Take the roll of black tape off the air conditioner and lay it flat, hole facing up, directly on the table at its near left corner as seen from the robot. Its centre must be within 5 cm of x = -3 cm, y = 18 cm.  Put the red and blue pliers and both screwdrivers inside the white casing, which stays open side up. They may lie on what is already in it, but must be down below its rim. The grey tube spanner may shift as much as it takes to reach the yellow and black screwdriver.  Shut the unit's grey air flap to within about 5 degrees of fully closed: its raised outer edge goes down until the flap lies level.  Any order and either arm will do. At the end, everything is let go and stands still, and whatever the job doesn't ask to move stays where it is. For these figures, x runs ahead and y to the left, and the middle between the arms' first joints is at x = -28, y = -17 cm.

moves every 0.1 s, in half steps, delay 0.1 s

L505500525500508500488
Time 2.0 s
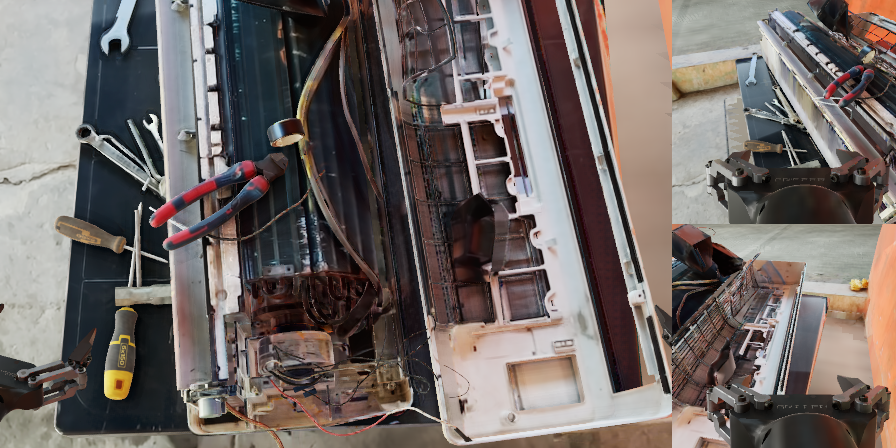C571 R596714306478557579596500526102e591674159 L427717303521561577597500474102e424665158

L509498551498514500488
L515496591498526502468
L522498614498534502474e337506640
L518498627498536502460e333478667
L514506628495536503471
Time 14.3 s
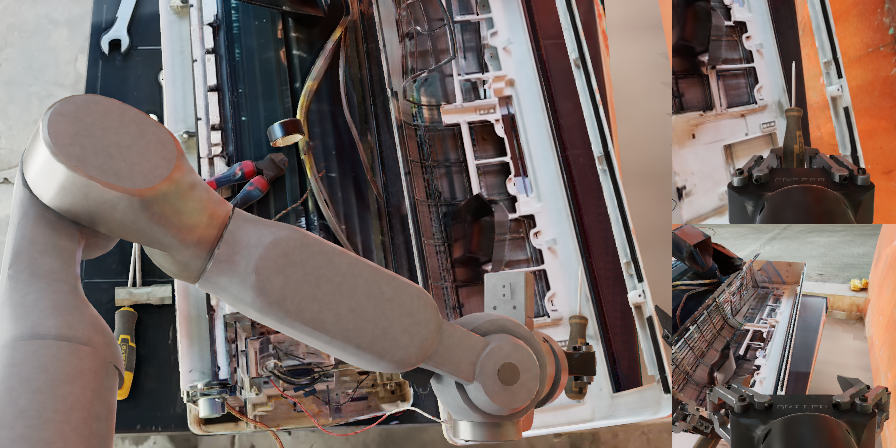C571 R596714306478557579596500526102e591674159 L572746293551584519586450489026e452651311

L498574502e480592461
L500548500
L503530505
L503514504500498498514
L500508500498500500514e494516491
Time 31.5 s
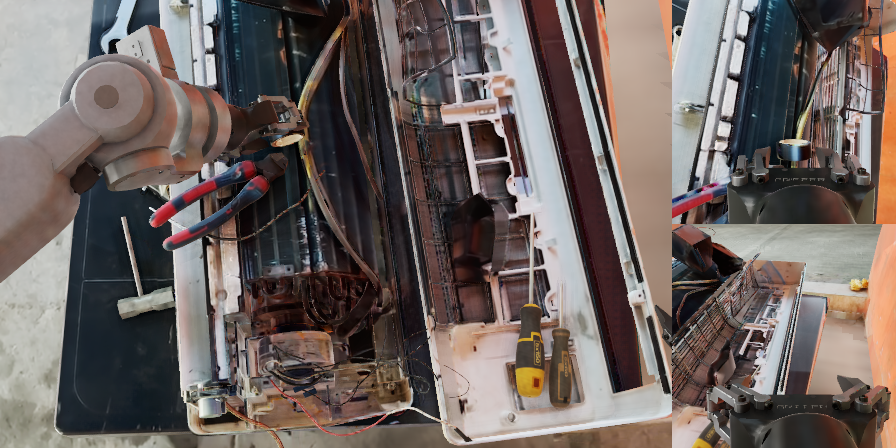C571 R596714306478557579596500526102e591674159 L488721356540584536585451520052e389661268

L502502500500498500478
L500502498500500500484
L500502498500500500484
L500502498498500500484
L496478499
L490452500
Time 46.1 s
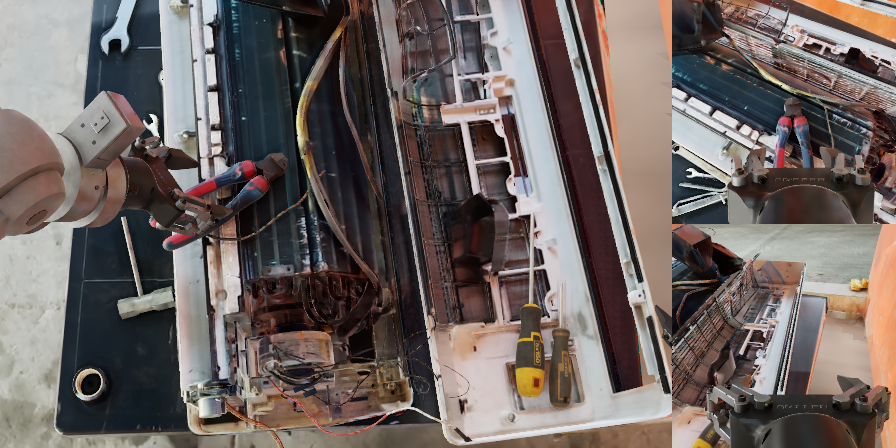C571 R596714306478557579596500526102e591674159 L469715336544585530557500418066e375619255

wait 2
L512520508
L522540516500498500500
L517542513
L512532510
L508520509e514486530
L506516507e514480526
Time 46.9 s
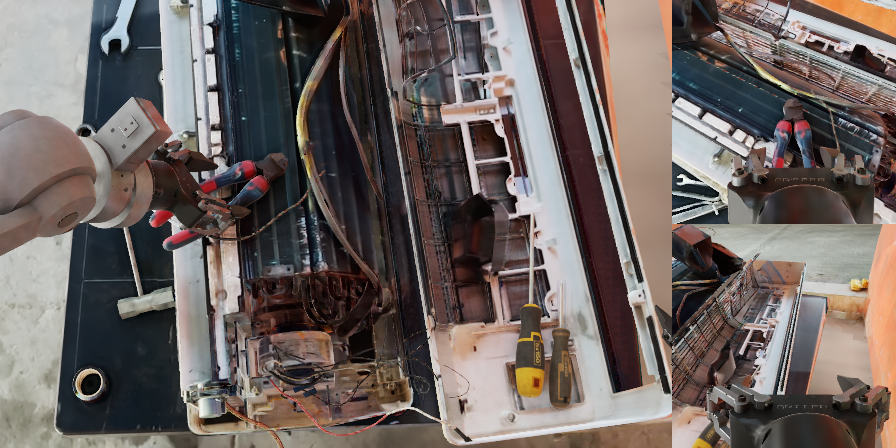C571 R596714306478557579596500526102e591674159 L474722339544584530557500418066e377620262

L499506506500500502463
L499500504500500502463
L498502498500500500472
L497504496500500500482
L497504496498500500482
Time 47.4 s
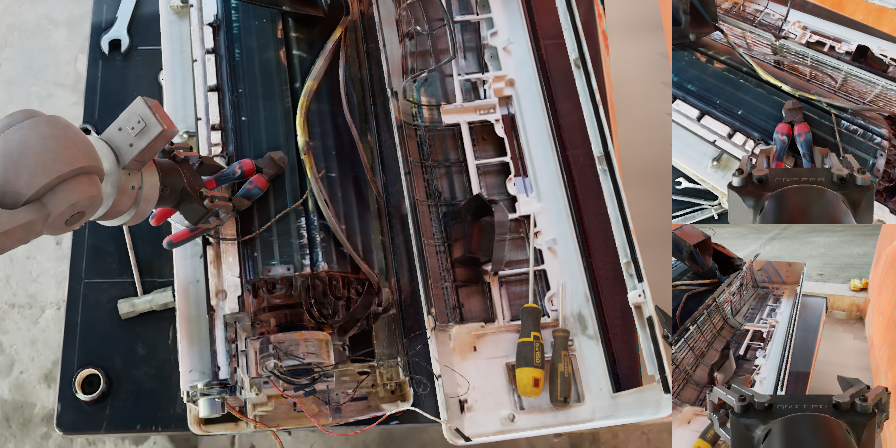C571 R596714306478557579596500526102e591674159 L474723340544584531557500418048e379617265

L497504496498500502482
L498498498
L498494498
L498486498
L500476500
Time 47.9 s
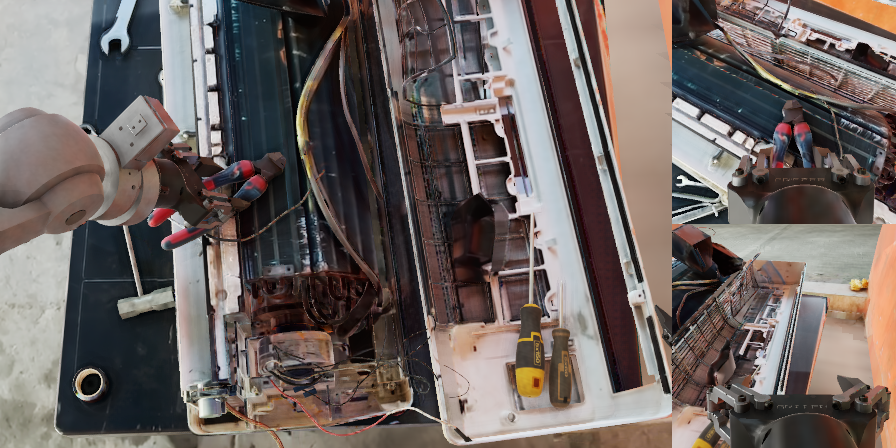C571 R596714306478557579596500526102e591674159 L474723339543585530557500418048e379617265

L505468503e501474496
L507464507e504468497
L506474507
L505486505
L505492503
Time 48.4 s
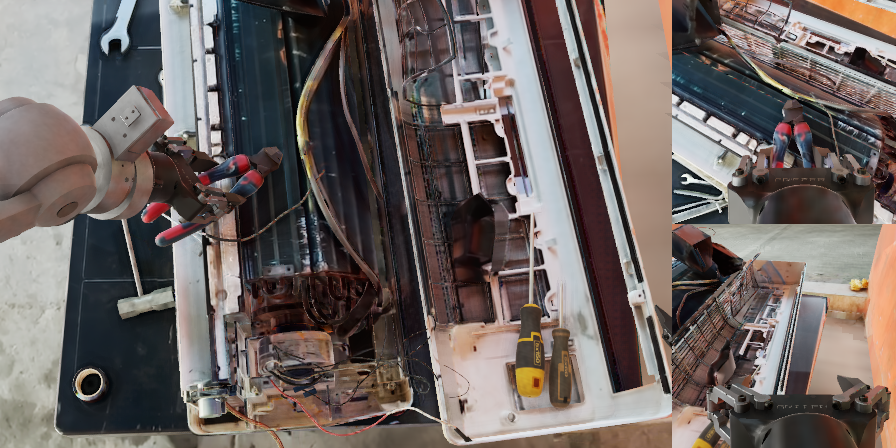C571 R596714306478557579596500526102e591674159 L473719339542585530557500418048e379613264

L505492505
L505492505
L505492503
L505494503
L502496502
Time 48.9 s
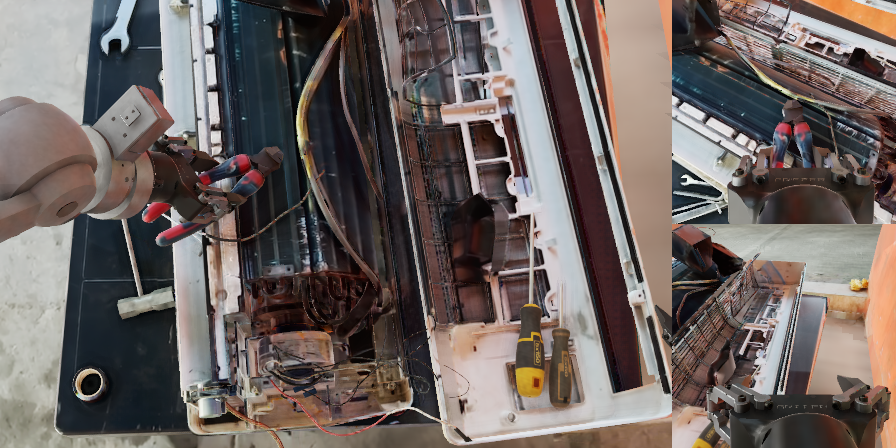C571 R596714306478557579596500526102e591674159 L473718339543585530557500418048e379613265

hold
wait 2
L518482509
L536466515502504498490
L567462529504508497490
L587470533502508498490e555460578
